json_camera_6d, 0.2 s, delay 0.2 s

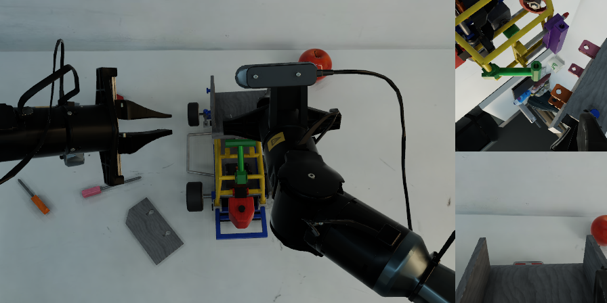R 65 -78 523, -2 -56 83, 100 -5 -1, 5. L -92 -38 508, 78 -11 61, -2 -99 -15, 15. Camera 684, 0 -53 -85
{"right": {"position": [0.065, -0.078, 0.523], "rotation": [-0.047, -0.825, -0.563, 0.999, -0.051, -0.009], "gripper": 0.005}, "left": {"position": [-0.092, -0.038, 0.508], "rotation": [-0.622, -0.105, 0.776, -0.021, -0.988, -0.150], "gripper": 0.015}}

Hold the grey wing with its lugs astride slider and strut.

{"right": {"position": [0.062, -0.076, 0.540], "rotation": [-0.019, -0.826, -0.564, 0.999, -0.040, 0.024], "gripper": 0.000}, "left": {"position": [-0.088, -0.054, 0.512], "rotation": [-0.591, -0.036, 0.806, -0.097, -0.989, -0.115], "gripper": 0.015}}
